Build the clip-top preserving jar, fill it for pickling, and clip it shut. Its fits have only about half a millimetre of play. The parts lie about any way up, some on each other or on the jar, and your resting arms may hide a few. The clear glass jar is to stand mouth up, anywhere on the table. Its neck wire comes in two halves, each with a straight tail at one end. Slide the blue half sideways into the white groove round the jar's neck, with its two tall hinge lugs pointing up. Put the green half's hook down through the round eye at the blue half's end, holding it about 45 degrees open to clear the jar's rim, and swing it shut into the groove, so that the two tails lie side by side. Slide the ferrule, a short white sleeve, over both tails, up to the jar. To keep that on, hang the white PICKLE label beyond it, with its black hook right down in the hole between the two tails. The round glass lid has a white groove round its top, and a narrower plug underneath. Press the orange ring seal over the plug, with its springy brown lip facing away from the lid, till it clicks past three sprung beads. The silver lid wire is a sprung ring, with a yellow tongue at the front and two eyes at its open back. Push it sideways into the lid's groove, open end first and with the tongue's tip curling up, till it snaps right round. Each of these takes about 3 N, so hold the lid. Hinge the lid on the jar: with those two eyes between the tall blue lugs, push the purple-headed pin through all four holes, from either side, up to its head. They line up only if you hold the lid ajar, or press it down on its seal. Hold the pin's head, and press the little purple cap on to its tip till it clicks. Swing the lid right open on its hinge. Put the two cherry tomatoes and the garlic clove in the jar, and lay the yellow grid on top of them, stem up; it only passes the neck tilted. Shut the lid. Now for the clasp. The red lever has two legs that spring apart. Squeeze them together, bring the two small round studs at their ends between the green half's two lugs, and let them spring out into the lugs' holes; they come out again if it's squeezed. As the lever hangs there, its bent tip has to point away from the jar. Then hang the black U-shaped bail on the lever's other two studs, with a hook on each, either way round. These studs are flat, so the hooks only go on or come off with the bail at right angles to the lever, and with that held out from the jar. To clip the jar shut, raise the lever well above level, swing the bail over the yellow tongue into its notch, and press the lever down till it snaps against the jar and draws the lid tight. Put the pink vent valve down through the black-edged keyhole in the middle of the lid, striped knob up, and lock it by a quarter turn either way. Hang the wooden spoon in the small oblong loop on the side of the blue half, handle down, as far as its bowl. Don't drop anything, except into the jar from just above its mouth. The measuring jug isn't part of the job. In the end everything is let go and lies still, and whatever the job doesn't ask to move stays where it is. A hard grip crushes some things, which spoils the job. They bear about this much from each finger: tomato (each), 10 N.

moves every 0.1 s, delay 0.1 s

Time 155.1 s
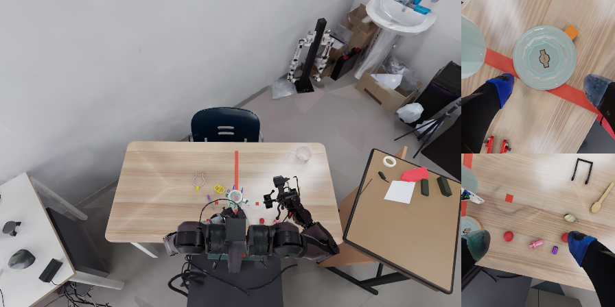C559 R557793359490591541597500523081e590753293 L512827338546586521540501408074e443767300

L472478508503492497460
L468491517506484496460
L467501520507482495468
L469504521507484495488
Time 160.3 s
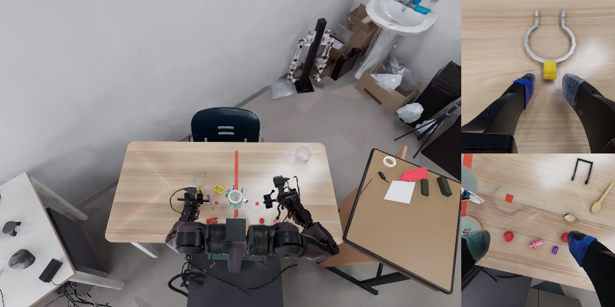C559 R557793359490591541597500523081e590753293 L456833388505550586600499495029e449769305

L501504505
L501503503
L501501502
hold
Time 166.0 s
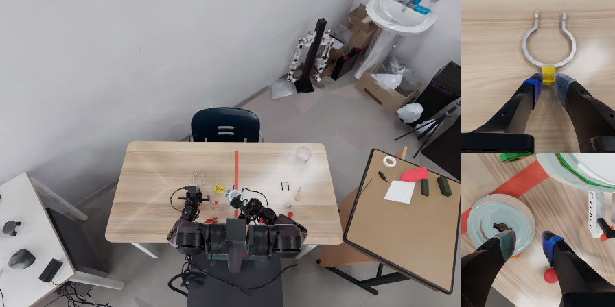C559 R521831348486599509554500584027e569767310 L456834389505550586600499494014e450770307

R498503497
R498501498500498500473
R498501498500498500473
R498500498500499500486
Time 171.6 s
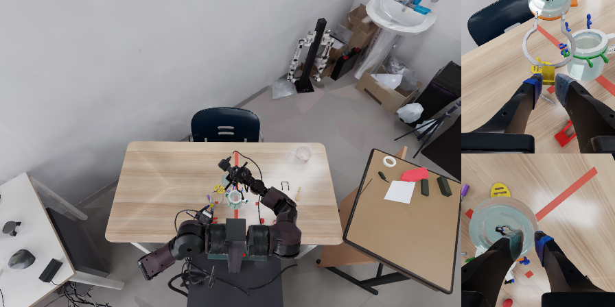C559 R504793388478588543562479576011e558756333 L480800352539525588585527455014e430752278

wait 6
L501501503499499500490
L503501505498499500490
L503500505
L504497506
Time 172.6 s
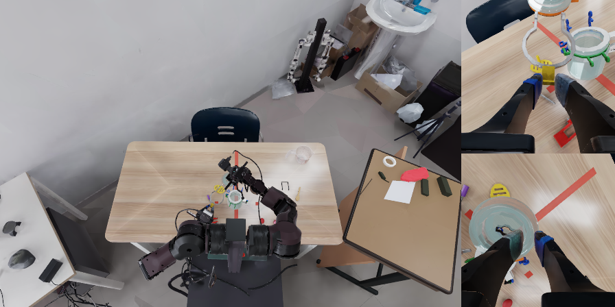C559 R504793389478588543562479575011e558756333 L480801354539527588585526455014e430753278

L504498506
L504497507
L504497505
L502497503
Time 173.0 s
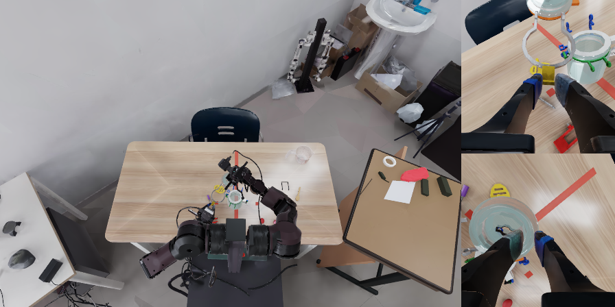C559 R504793389478588543562479575011e558756333 L482801356539527588585526455014e431754279

L501498501
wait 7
L500501502499500500490
L501502503
L502500505
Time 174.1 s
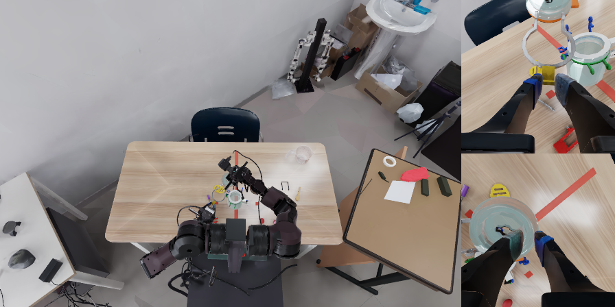C559 R504793389478588543562479575011e558756333 L482800356539527588585526454014e431755280

L504500506
L504499506
L504499506
L503499504
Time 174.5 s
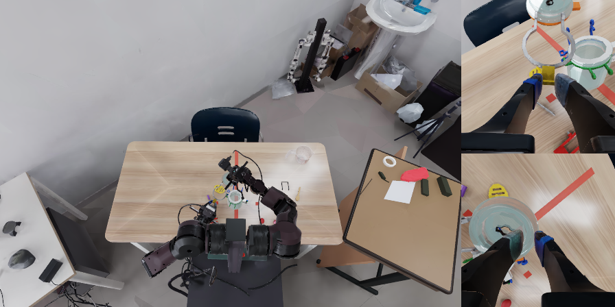C559 R505793389479587544562477575011e558756333 L483800358539527588585525454014e432756281

R498501498 L501499502
R497501498 L501500501
R497501498
R497500498
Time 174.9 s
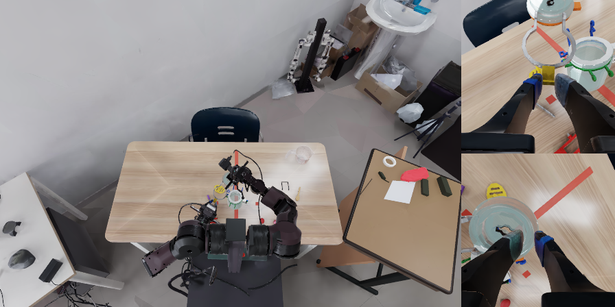C559 R505793389479587544562478575011e558756333 L484800359539528588585525454014e432756281

R497500498
R498500499
hold
L502499505
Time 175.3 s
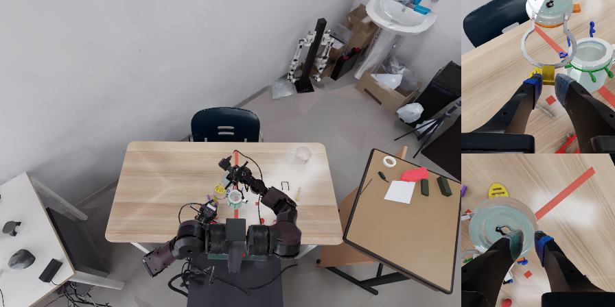C559 R504793389478588543562478575011e558756333 L484800359539527588585525455014e432756281

L505498509
L507497511501500500490
L508497511
L509496514
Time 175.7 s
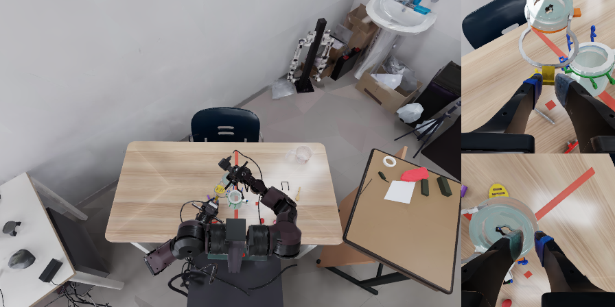C559 R504793389478588543562478575011e558756333 L486799362539527588585526455014e434758283

L510495516502500499490
L511494517
L511495516
L507496511
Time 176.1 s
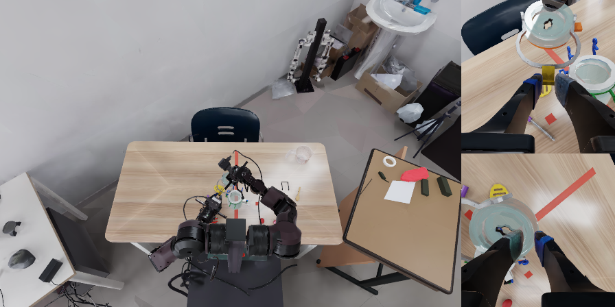C559 R504793389478587543562478575011e558756333 L490798368539526588586525455014e436762286

L505496510
L506497509
L506497509
L505498507
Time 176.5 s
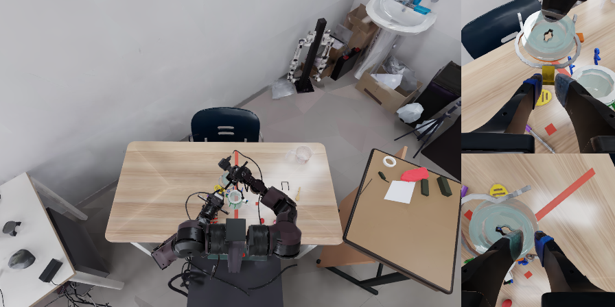C559 R504793389478587543562478575011e558756333 L492796372539525589586525455014e438763289

L504498506
L504499506
L504499506
L504499506
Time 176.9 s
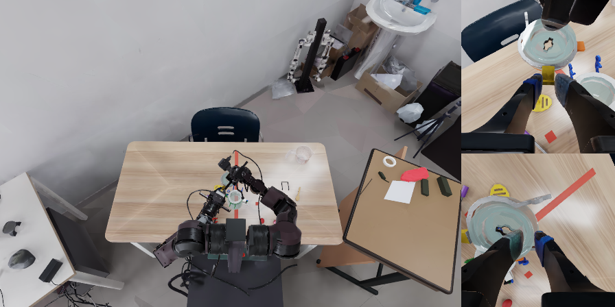C559 R504793389478587543562479575011e558756333 L494795374539525589586525455014e439765290

L503500503
hold
hold
hold
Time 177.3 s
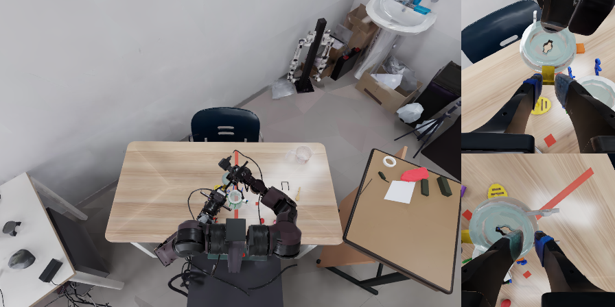C559 R504793389479587544562478575011e558756333 L495796375539525589586525455014e440765291

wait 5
L500500500500501500514
L500500500500501500514
L500500500500500500511
R503499504
R503499503
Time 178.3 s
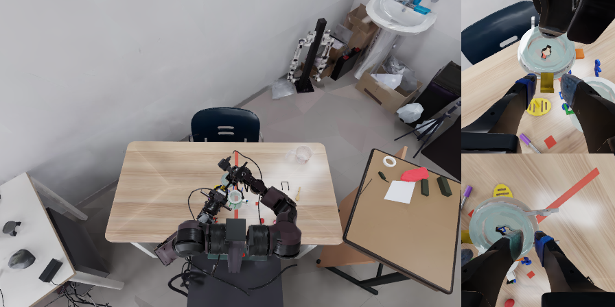C559 R504793388477588542562480576011e558756333 L495795375540525588585526454026e440765292

R502500502
hold
hold
hold
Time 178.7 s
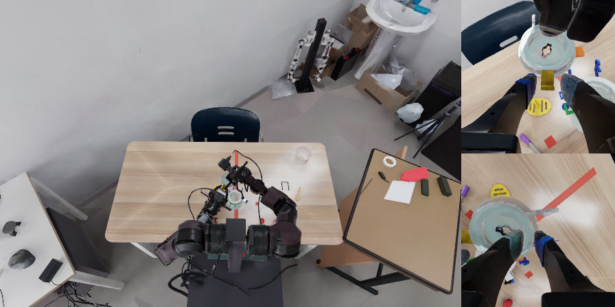C559 R504793389478588543562479575011e558756333 L495795375540525588585526454026e439765291

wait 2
L496498493
L493496486
L488494476
L484493471
R505505491494496497490 L482497478491498501500
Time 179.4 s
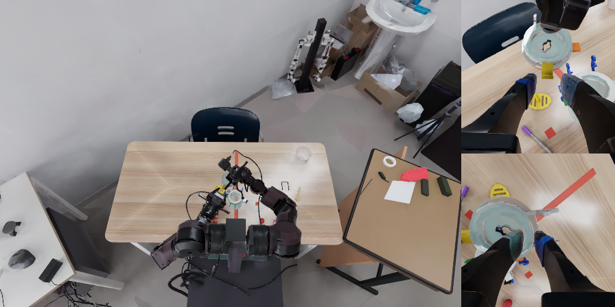C559 R504793389478587543562479575011e558756334 L491793368540524589585526455026e436761287

R510510482487492494490 L481501487484496502500
R513512479483490493490 L480499494482495503500
R515511482484491493490 L479498496483494503500
R515511482485491493490 L480497497483494502500
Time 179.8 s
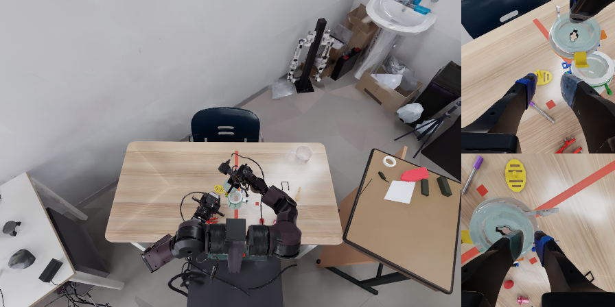C559 R507798380481596521549491587011e558754335 L483793365532546583588518456026e430755286

R515511481485491492490e504488509 L480497498483495502500
R510511489491495495490e504489508 L480497498483495503500
R507511500498499497490 L480495500484495503500
R504507502 L480495500484495502500
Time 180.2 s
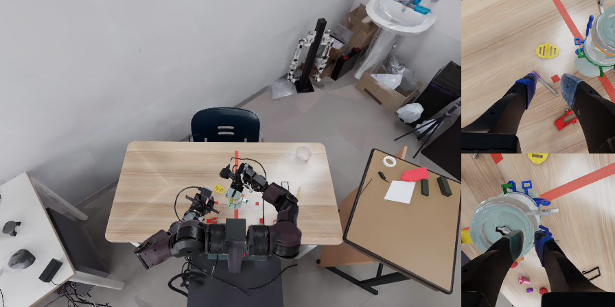C559 R510802375485599507542500591011e559752336 L475794363524568570591509460026e426751289

R502502501 L479494501484494503500
R501500500 L481495501485495503500
Re503494504 L485493503489496502500
Re503493504 L487495503491496501500
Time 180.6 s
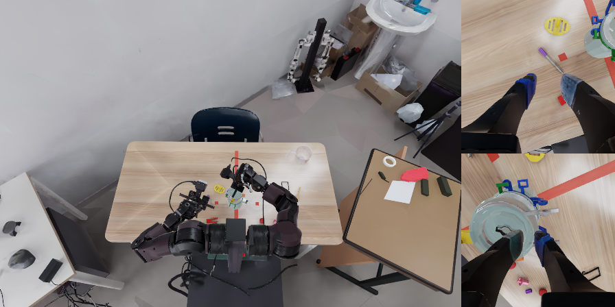C559 R510803375485599507541500591011e559752337 L468793362517582555594504465026e424748293

R502499501 L491497503495498501500
L493498502496498501500
L493499500494498501500
L491498500493498501500
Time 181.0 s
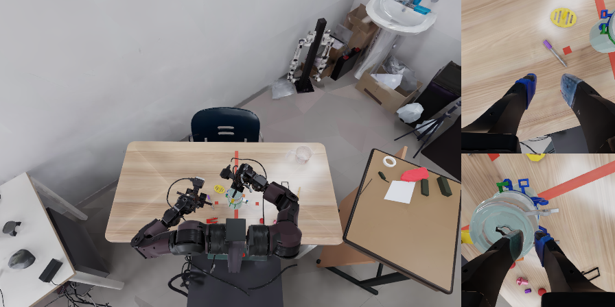C559 R511803375486599507541499591011e560751337 L466793362514587548595502468026e423748296

L491497502494498501500
L491498502494498501500
L493498501496498501500
L497498501
